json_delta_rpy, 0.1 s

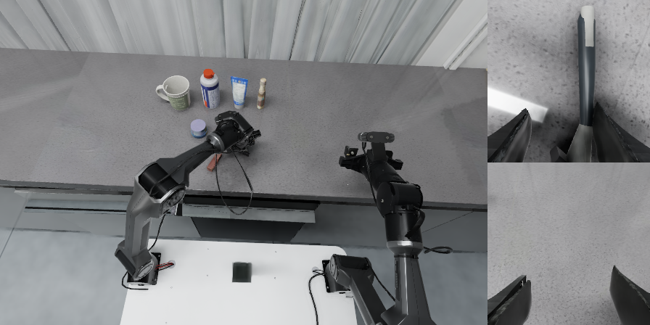R 272 -305 195, 82 -4 -56, -3 -100 2, 59. L 388 27 19, 35 3 -94, 37 -92 11, 45. Camera -109 8 795, 48 0 -88, 3 -100 2

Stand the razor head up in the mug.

{"right": {"rotation": {"roll": 0.2, "pitch": 0.0, "yaw": 0.1}}, "left": {"position": {"x": -0.3, "y": 0.3, "z": -0.9}, "rotation": {"roll": 0.1, "pitch": 0.1, "yaw": 0.0}, "grip": 0.41}}
